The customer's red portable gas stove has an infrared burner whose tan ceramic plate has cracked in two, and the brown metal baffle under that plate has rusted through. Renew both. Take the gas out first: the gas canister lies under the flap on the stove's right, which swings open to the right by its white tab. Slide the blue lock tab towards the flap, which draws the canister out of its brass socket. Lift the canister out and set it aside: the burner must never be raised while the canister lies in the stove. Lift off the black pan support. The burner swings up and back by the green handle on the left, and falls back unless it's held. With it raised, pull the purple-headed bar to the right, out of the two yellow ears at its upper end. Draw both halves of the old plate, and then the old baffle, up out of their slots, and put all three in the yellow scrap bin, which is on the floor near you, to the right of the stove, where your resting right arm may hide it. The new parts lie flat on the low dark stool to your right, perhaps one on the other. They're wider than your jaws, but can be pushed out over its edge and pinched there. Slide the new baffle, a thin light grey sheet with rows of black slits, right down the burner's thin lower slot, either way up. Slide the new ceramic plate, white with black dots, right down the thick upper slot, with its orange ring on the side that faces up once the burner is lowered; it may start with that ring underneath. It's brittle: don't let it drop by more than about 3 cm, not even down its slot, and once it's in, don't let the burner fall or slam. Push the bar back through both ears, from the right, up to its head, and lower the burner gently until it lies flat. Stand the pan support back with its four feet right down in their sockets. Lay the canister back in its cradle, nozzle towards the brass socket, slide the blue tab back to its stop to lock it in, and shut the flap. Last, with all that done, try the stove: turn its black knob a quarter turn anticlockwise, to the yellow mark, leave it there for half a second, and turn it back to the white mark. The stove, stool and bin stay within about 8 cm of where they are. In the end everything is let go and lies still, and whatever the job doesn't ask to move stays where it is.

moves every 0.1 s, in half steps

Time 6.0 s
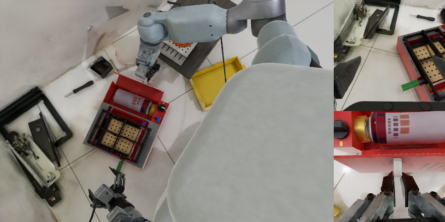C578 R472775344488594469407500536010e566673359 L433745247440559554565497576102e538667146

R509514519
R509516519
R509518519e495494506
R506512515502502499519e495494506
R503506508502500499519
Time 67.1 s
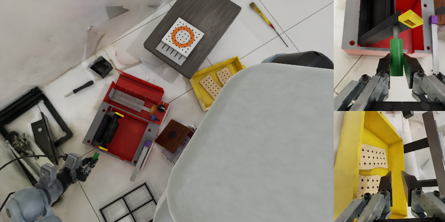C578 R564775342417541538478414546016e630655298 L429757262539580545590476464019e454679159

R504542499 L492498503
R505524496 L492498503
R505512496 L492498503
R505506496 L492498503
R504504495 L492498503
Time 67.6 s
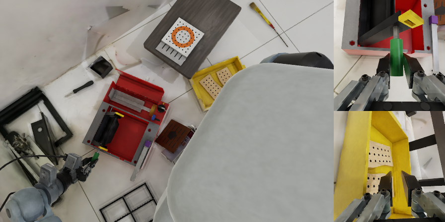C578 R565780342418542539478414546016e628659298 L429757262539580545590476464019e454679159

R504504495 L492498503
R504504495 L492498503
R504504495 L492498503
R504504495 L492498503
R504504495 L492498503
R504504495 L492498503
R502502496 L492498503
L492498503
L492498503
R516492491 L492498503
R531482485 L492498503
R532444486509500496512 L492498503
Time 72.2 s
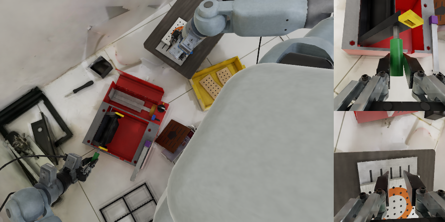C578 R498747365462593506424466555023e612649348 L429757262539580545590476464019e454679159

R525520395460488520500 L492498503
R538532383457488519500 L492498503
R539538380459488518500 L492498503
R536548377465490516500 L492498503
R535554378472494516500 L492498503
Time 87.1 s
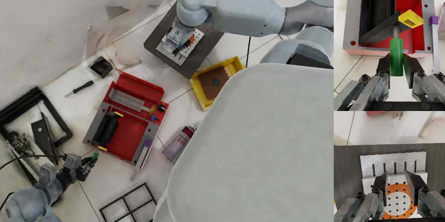C578 R500749370483598504420484557028e600665348 L428757262539580545590476464019e453679159

R490524507487500475500e425498560 L496500501
R490526507490500483500e442488550 L496500501
R504526512495500489500 L496500501
R505526514 L496500501
R510516517e502478516 L496500501
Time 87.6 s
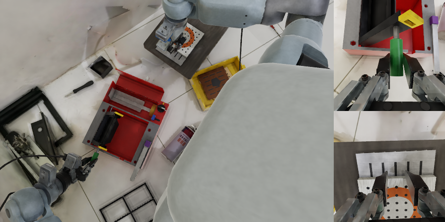C578 R500756371496600495419500558028e589664356 L428757262539580545590476464019e453679159

R514508519502500499500e504466522 L496500501
R524500537505502496500 L496500501
R526500538505504496500 L496500501
R530500545506506495500 L496500501
R530502545506508495500e506468515 L496500501
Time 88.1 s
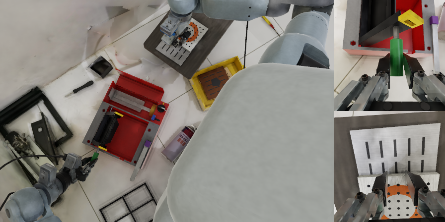C578 R505757380499600498421500561028e591658360 L428757262539580545590477464019e453679159

R530502545506508495500e507464517 L496500501
R533500548506508495500 L496500501
R528500542505508496500 L496500501
R527500540505508496500 L496500501
R523502535505506496500 L496500501
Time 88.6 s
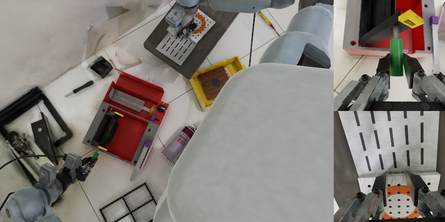C578 R513757390502600503425500566028e592652362 L428757262539580545590477464019e453679159

R521502532503506498500 L496500501
R517502527503504498500e501482509 L496500501
R516502525503504498500e500482510 L496500501
R508482514 L496500501
R498464501 L496500501
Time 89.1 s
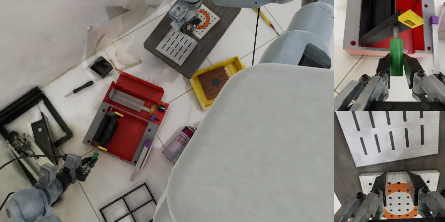C578 R517756395505600505427500569028e593648363 L428757262539580545590477464019e453679159

R466448488509492513500 L496500501
R442444478519486523500 L496500501
R428460463527482530500 L496500501
R421476456532480534500 L496500501
R433486455527482530500 L496500501
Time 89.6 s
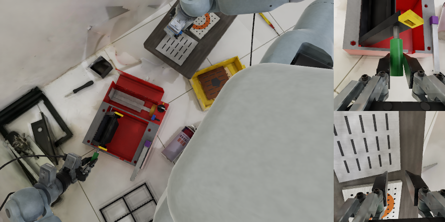C578 R502746392483596524424472559028e598640363 L428757262539580545590477464019e453679159

R445488459521484525500 L496500501
R462490476515490517500 L496500501
R475494479510494510500 L496500501
R485498489505498506500e506518488 L496500501
R495502489e506514491 L496500501
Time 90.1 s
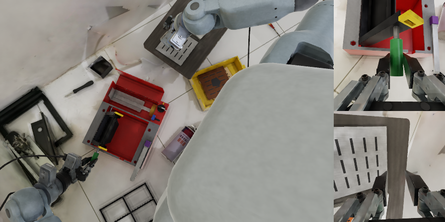C578 R494744386468589534425455548028e601642361 L428757262539580545590477464019e453679159

R498500497 L496500501
R496498498 L496500501
R496498498 L496500501
R496498498 L496500501
R496498498 L496500501
R496498498 L496500501
R496498498
R496498498 L496500501
hold
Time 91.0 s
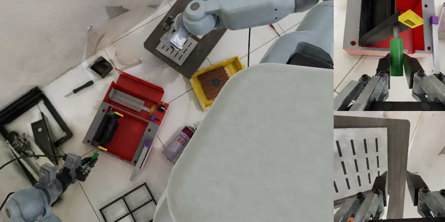C578 R493744386468589533425455548028e601643361 L428757262539580545590477464019e453679159

L496500501
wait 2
R493510518498500497500
R485522533495500494500 L496500501
R479532553496502491500
R477536557496502491500
R483536545496502495500
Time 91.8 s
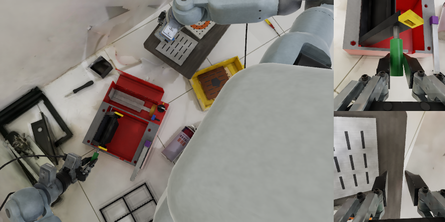C578 R489750394473592530422461549028e595653360 L428757262539580545590477464019e453679159

R494536529498502497500e479544488
R503538510e489538485
R504536502
R515526497
R523518488
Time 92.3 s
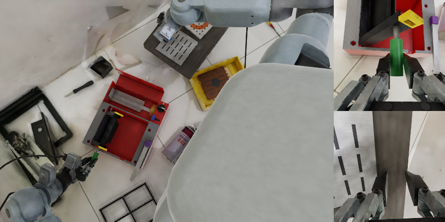C578 R489757396473592529422462550028e593659358 L428757262539580545590477464019e453679159

R530510483
R531506482
R536506478e526490488
R538508474e528490484
R543508471
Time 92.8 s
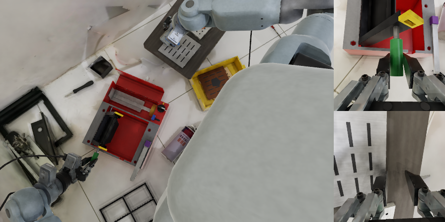C578 R495757392473592530422461550028e599655356 L428757262539580545590477464019e453679159

R546508469
R550508466
R550508466
R551508465e531478485
R551508465e533482481
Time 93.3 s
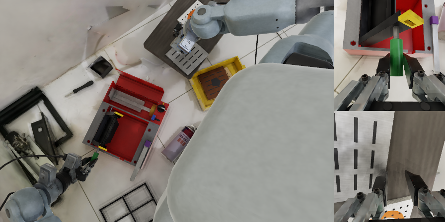C578 R505757386473592530422461550028e606648354 L428757262539580545590477464019e453679159

R547508466
R545508467
R535496477
R525486484
R512468489500500503500e524480485
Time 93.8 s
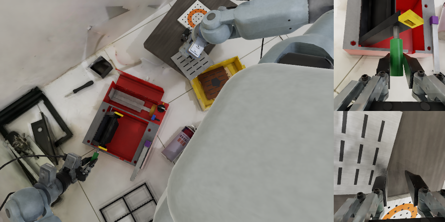C578 R512756380474592529422462550028e610642353 L428757262539580545590477464019e453679159

R506456491500500507500e533482474
R511458477502498516500
R515462469502496523500
R532478452500496527500
R533482451501496532500
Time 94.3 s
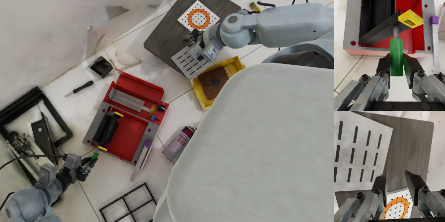C578 R512746375457585530429448547028e623638339 L428757262539580545590477464019e453679159

R544496438500496534500
R549504435501496539500
R555514433498496538500
R558520433499498536500
R554518435499498536500
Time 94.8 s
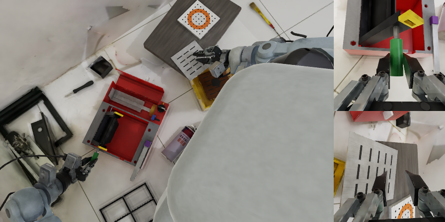C578 R520744360428563528450424541028e635633312 L428757262539580545590477464019e453679159

R553520434499496536500
R551520438500496534500
R548522440500496534500
R534534462498498521500
R522546486498500507500
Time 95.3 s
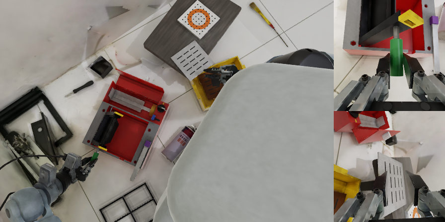C578 R530748345411538524474412540028e635640302 L428757262539580545590477464019e453679159

R506526498
R503512498
R502504499
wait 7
R501506502509498506500
R504514505517496513500
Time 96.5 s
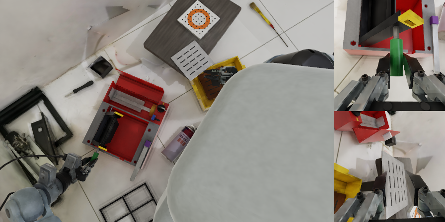C578 R530750345409533524477409535028e633646302 L428757262539580545590477464019e453679159

R507532510526496518500
R509542513534494522500
R509544516533494521500
R509540519526496516500
R498528524514498509500
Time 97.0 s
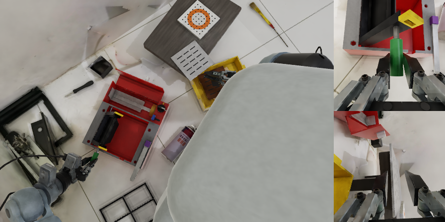C578 R531757347404510525493401511028e624665302 L428757262539580545590477464019e453679159

R487518527508498504500
R480506527
R482502526
R491500514500500500473
R498500507500500500473
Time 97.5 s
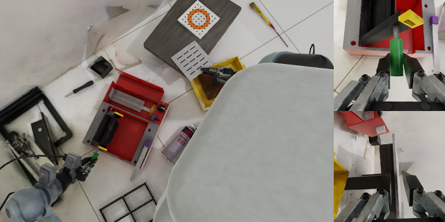C578 R528758352403508524494401508012e621669304 L428757262539580545590477464019e453679159

R500500503500500500482
hold
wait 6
R500482500
R500464500
R500444497
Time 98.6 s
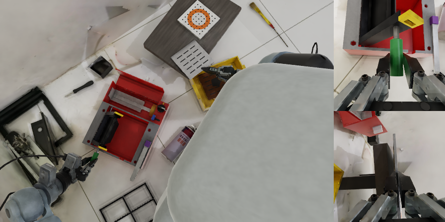C578 R528755352403508524494401509004e623667304 L428757262539580545590477464019e453679159

R496434495499500498497
R480430483493496498497
R463430470490492497497
R437436447482486496497
R419440433475482493497
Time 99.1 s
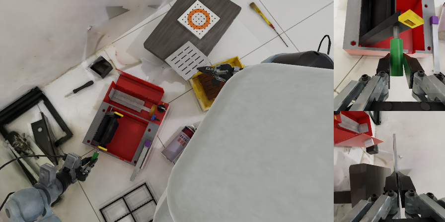C578 R522743347403516519487402517004e631652306 L428757262539580545590477464019e453679159

R403438422472480493497
R399438420471478491497
R401438416473478487497
R404438416475478486497
R409442416477480482497
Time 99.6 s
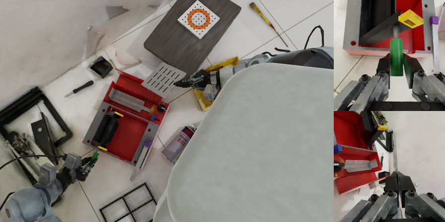C578 R498732326406533494467414539004e631643318 L428757262539580545590477464019e453679159

R414444419482480479497
R419444423486478478497
R423446425488478477497
R430452428491480474497
R434454427493480473497
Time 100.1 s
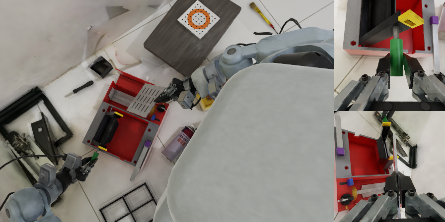C578 R481724308421555474439432541004e623646334 L428757262539580545590477464019e453679159

R439456433493482478497
R442458438494484482497
R446468440496486481497
R445470441495486484497
R442476434496490491497
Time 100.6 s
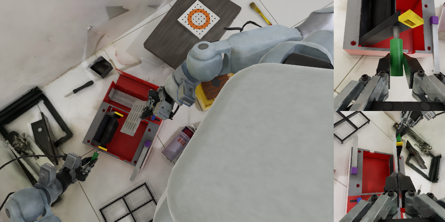C578 R470719293438569462421449535004e605665342 L428757262539580545590477464019e453679159

R441488429498494494497
R451500429
R455506439
R470516465
R478520487
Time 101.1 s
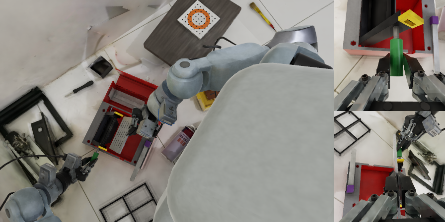C578 R461721280441570460419452534004e590681339 L428757262539580545590477464019e453679159

R487514502
R493502500
R496496498
R496496498
R494496499
R494494499
R496494498
R497496500
R497496500
R497496500
R497496500
R497496500
R497496500
R499496498
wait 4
R493498500499500498497
